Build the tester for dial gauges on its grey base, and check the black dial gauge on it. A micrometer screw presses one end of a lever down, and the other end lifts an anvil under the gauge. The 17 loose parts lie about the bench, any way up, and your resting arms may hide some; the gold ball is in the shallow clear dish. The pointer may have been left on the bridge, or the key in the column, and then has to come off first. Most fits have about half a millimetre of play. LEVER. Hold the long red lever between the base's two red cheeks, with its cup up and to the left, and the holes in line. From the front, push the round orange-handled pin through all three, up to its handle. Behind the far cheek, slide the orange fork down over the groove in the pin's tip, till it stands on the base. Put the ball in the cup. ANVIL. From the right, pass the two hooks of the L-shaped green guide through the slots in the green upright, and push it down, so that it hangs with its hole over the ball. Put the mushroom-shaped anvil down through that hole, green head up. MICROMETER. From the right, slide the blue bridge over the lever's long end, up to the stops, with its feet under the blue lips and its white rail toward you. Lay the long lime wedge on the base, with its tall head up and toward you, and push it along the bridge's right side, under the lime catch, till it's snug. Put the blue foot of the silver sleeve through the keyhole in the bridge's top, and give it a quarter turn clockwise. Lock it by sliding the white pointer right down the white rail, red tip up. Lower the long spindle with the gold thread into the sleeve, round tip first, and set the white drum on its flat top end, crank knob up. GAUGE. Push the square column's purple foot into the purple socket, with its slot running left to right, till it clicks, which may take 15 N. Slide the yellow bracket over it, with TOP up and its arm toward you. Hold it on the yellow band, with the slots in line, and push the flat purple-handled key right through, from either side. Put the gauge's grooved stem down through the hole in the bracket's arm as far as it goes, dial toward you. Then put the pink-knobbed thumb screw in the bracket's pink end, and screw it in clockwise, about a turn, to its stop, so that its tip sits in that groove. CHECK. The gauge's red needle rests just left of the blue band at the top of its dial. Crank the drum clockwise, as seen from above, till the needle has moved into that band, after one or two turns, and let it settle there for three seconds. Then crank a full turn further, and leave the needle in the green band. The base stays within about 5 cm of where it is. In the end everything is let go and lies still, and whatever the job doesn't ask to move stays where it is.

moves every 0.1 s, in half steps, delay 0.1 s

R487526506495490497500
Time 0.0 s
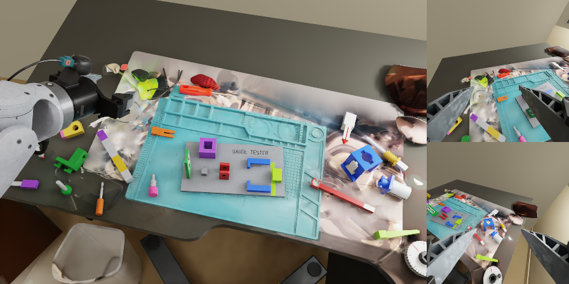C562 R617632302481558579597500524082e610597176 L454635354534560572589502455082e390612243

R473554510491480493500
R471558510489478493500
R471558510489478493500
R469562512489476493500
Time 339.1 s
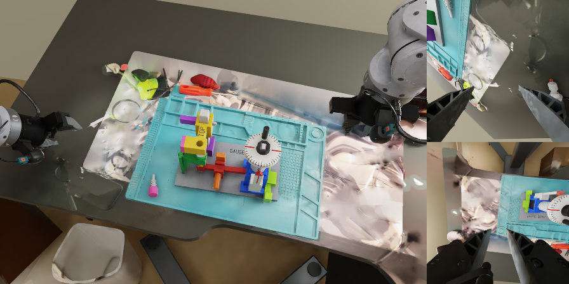C562 R571647330501600504401501515027e604561262 L408683355533586538413544477082e390591260

R537526489 L463506507496500515500
R549532489 L448510507493502521500
R561542486 L439510510491502525500
R535528489 L463506507496500515500
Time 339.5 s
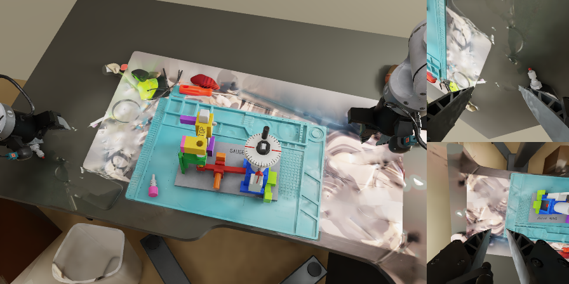C562 R580653328501600504401501515027e609565259 L399685357522591534408531476082e391592263

R537528489 L462508505496500515500
R547532491 L450512503493502521500
R553536489 L446512505493502521500
R537528491 L460510505496500515500
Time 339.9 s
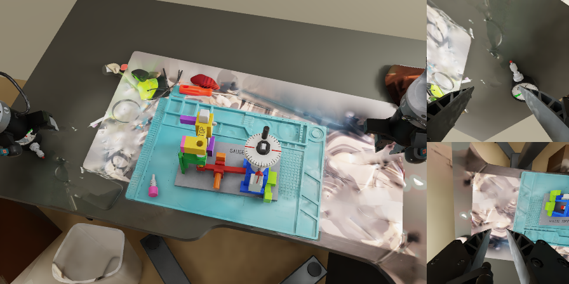C562 R589659326501600503401501515027e612569256 L391686358511595531405519476082e393592267

R515514494 L464510503496500515500
R502502498e496490501 L466510501494502515500
Re493484505 L470508502494502513500
L476506501495500511500
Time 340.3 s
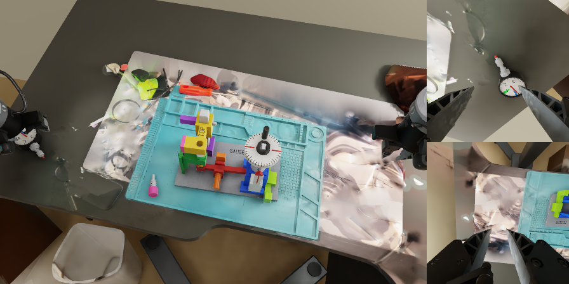C562 R591661325500600503401500516027e613570254 L384688358503596527403510476082e394592270

L480506499497500508500
L482506498499500506500
L484506498499500506500
L486504500
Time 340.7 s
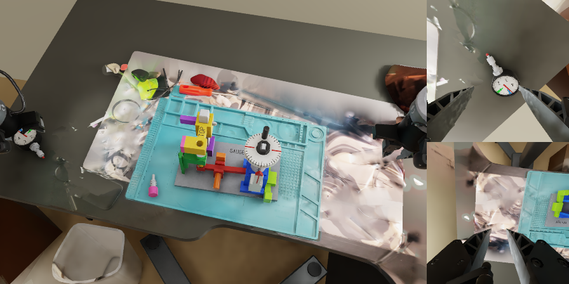C562 R591660326501600503401500516027e613569255 L381689359499596526403505476082e395592272

L486504500497500505500
Re493488505 L486504500497500506500e508492513
Re493486505 L490504499
L492498501
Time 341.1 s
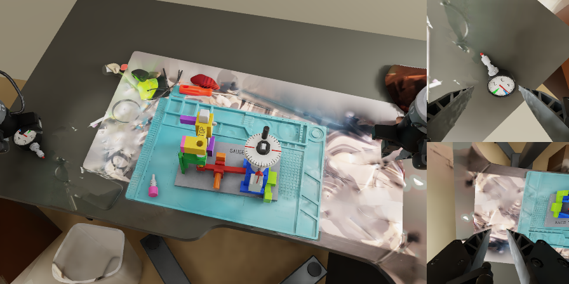C562 R591661326501600503401500515027e612568255 L379690358496597525403502476082e396592273

L496498503
hold
hold
hold
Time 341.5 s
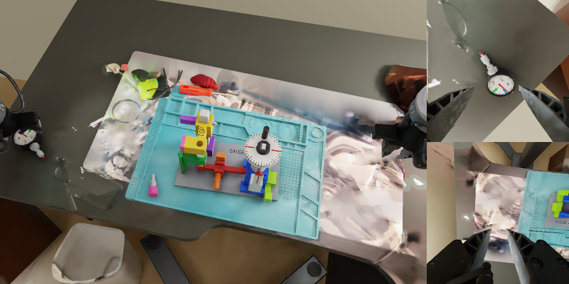C562 R591661326500600503401500515027e612568255 L379689359496597525403502477082e397591274

hold
hold
hold
L493516505
L487528510502500502500
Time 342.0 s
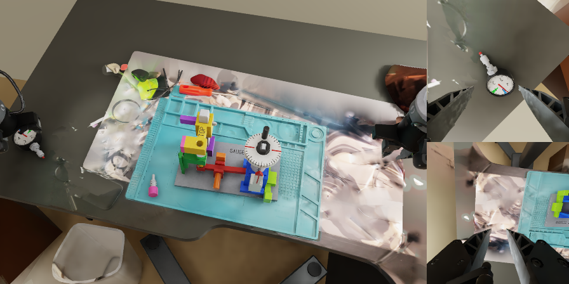C562 R591661326501600503401500515027e612568255 L379690360496597526403502476082e397592274

L487534506
L492524501500500502500
L496520503
L498520502
